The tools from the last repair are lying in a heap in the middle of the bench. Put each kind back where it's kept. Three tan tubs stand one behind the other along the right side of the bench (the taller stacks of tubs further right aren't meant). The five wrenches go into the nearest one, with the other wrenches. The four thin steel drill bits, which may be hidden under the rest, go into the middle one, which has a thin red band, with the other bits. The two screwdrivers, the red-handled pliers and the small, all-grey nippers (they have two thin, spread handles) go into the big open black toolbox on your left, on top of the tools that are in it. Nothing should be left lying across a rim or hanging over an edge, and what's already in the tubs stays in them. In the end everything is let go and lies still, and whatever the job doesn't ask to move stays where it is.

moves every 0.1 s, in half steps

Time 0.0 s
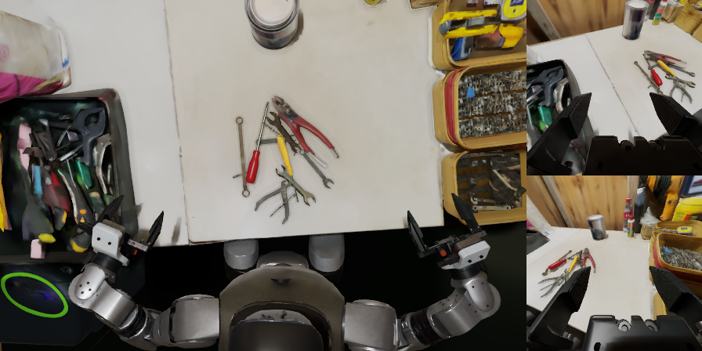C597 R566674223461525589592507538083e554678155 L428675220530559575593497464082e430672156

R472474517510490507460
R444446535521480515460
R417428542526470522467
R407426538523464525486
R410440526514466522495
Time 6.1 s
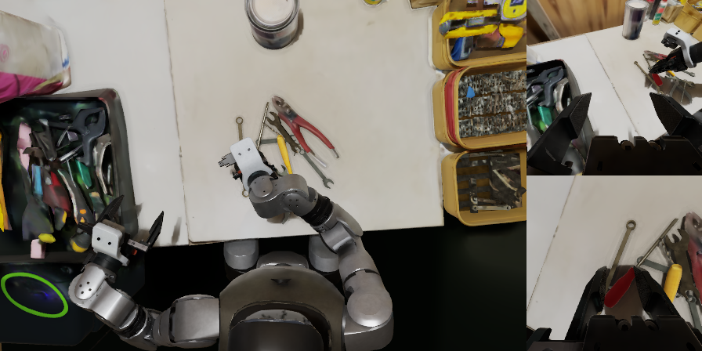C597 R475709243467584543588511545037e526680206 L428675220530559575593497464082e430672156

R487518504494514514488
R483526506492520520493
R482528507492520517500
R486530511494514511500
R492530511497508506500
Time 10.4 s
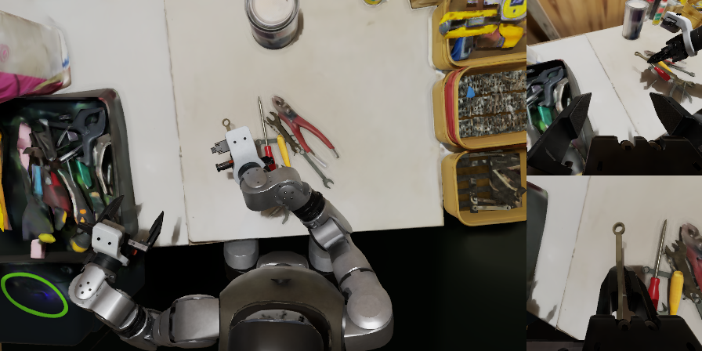C597 R470702248465583543592522534008e521678208 L428675220530559575593497464082e430672156

R494490500
R494492500
R496494501
R499496501
hold
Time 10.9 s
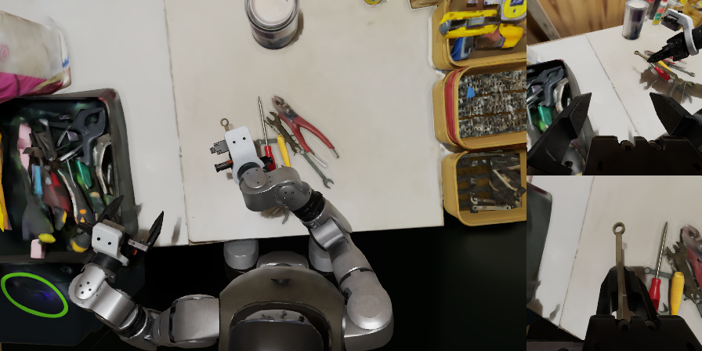C597 R469701248463582543591523534008e521677209 L428675220530559575593497464082e430672156

hold
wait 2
R521496521503504500492
R544490541507506501492
R561486555510508501492
R540490536506504503492
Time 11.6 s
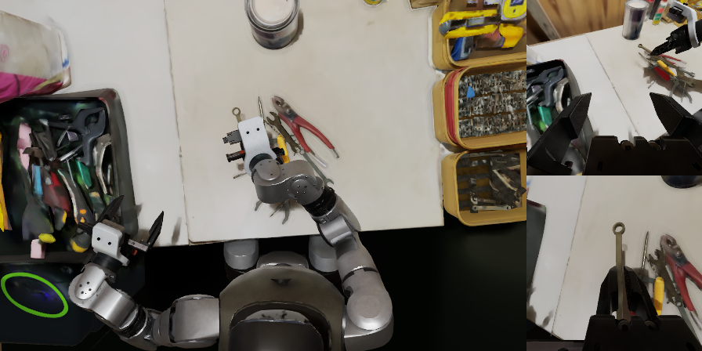C597 R476699254464581547592522532008e525677211 L428675220530559575593497464082e430672156

R537484534507504504492
R548478539509506503492
R563472550511508503492
R544480535507504501492
R541478532509504503492
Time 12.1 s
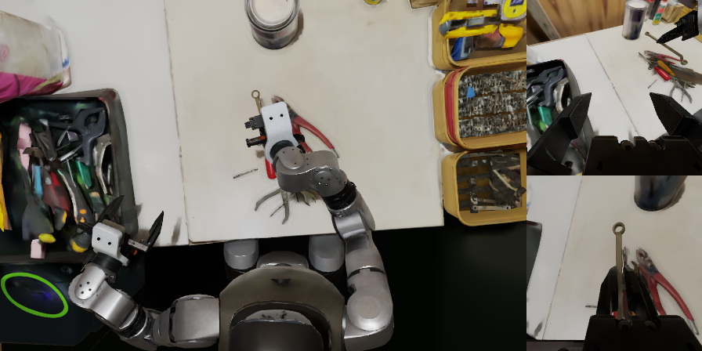C597 R486695262465577554593522529008e532675214 L428675220530559575593497464082e430672156

R550474535509506503492
R566466545511508503492
R544474529509504503492
R548476528507506501492
R558474529507508501492
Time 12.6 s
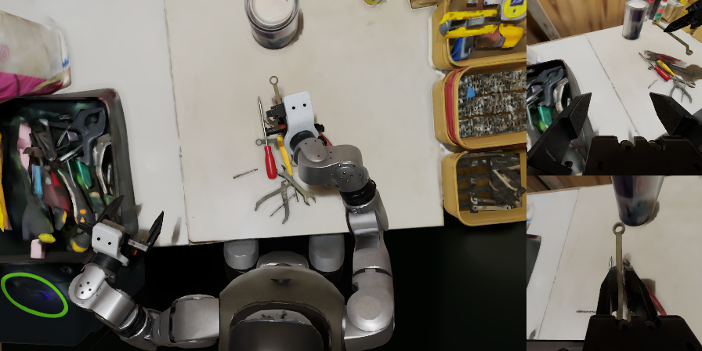C597 R497690269466573560594522526008e538673215 L428675220530559575593497464082e430672156

R577468539508512500492
R553476526507508501492
R554480522504510501492
R567484523503512500492
R588482527504516499492
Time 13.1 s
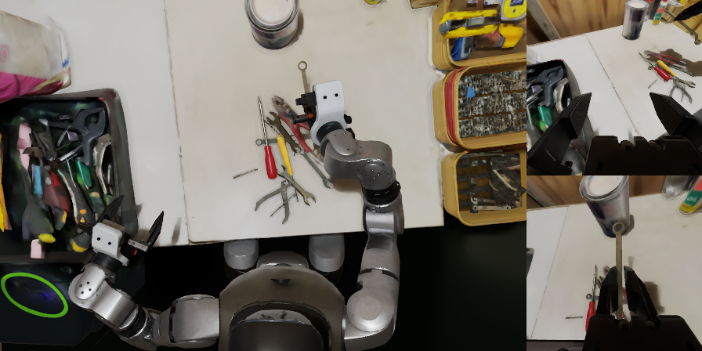C597 R510685275471570565596521520008e545670216 L428675220530559575593497464082e430672156

R562488519501512499492
R561492515500512500492
R574496513499516499492
R594492516499520499492
R567498509499514499492
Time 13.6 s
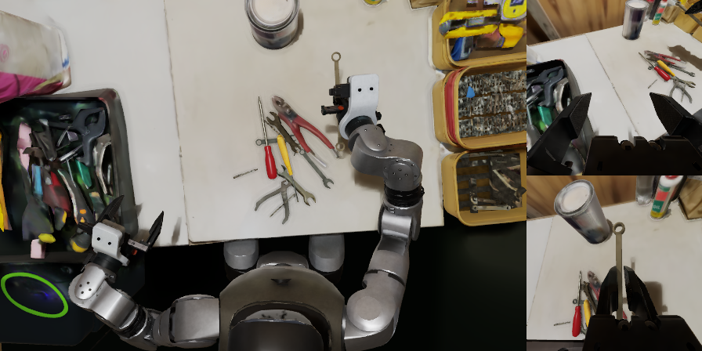C597 R524683278478570568597520511008e552667215 L428675220530559575593497464082e430672156

R568498508496514499492
R576500505496516499492
R599498505496522496492
R569498504499516499492
R571498499496516499492
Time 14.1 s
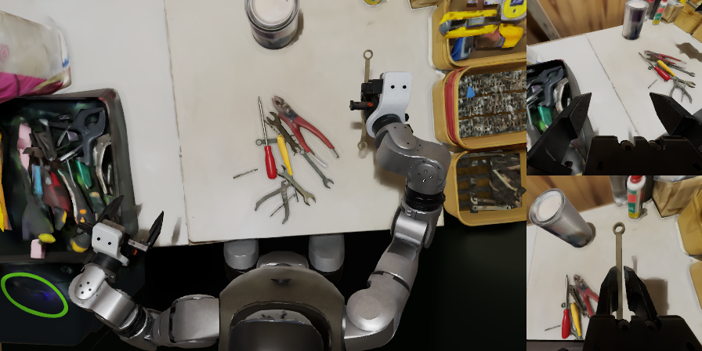C597 R537683279485572568598519502008e557665213 L428675220530559575593497464082e430672156

R582500496496518499492
R603498495496524496492
R572500495497518497492
R573498494497518497492
R582500488496520499492
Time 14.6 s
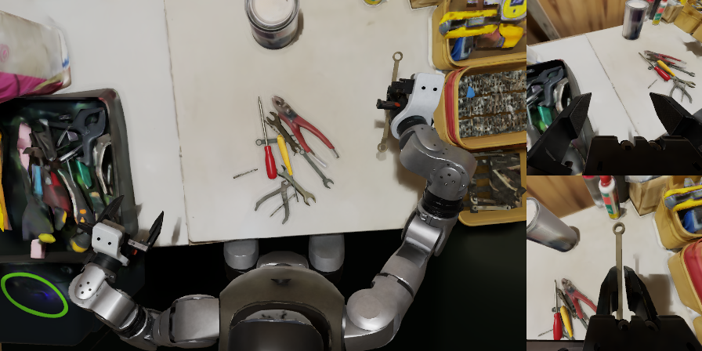C597 R551683277493574567598519490008e562663211 L428675220530559575593497464082e430672156

R602498485494524497492
R573498488494518497492
R575498484494518497492
R580498478494520497492
R599494474496526496492
